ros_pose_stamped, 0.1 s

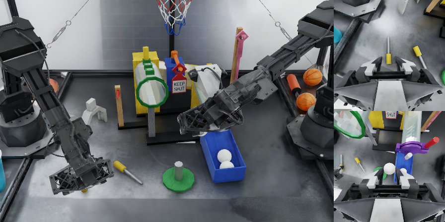R -120 -73 157, 58 17 -80, 27 -96 -1, 38. L -190 244 31, 54 26 -80, 42 -91 -1, 43. Camera -830 7 729, 81 1 -59, 1 -100 0
right_pose: {position: {x: -0.1200, y: -0.0732, z: 0.1569}, orientation: {x: -0.940, y: -0.128, z: -0.314, w: 0.047}}
right_gripper: {position: 0.0380}
left_pose: {position: {x: -0.1900, y: 0.2443, z: 0.0306}, orientation: {x: -0.927, y: -0.200, z: -0.308, w: 0.071}}
left_gripper: {position: 0.0434}

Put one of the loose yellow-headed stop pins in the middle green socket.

right_pose: {position: {x: -0.1210, y: -0.0375, z: 0.1836}, orientation: {x: -0.923, y: -0.136, z: -0.355, w: 0.063}}
right_gripper: {position: 0.0310}
left_pose: {position: {x: -0.1892, y: 0.2453, z: 0.0164}, orientation: {x: -0.927, y: -0.201, z: -0.309, w: 0.070}}
left_gripper: {position: 0.0438}
